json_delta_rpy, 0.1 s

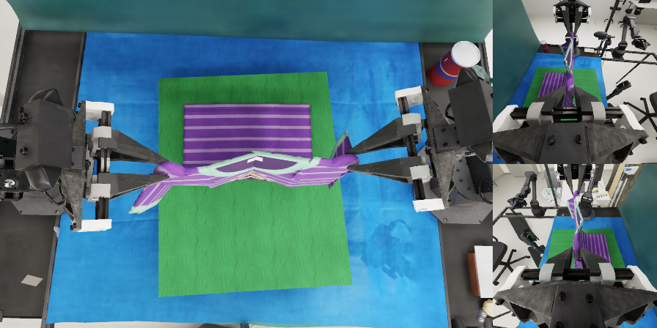R -44 -122 372, -8 88 -47, 100 8 -2, 12. L -65 137 378, 7 -88 -46, -100 -8 0, 11. Camera -157 33 816, 23 -2 -97, 2 -100 2

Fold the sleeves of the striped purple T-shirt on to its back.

{"right": {"position": {"x": -8.4, "y": -0.6, "z": -12.4}, "grip": 0.00}, "left": {"position": {"x": -8.7, "y": -0.4, "z": -12.8}, "grip": 0.00}}
